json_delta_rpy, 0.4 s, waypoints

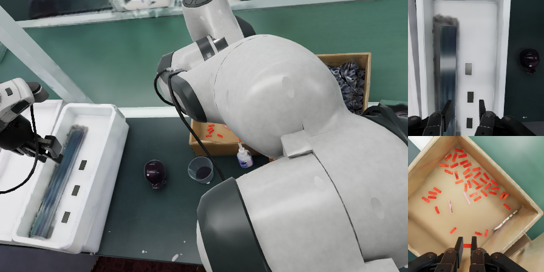R 635 -30 103, -1 -3 -100, 71 -71 1, 16. L 436 376 219, 0 0 -100, -5 -100 0, 40. Camera 153 -195 866, 45 28 -85, 13 -96 -25

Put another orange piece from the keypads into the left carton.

{"right": {"position": {"x": -0.3, "y": 5.2, "z": -54.3}, "rotation": {"roll": 1.3, "pitch": -0.7, "yaw": 19.4}, "grip": 0.01}}
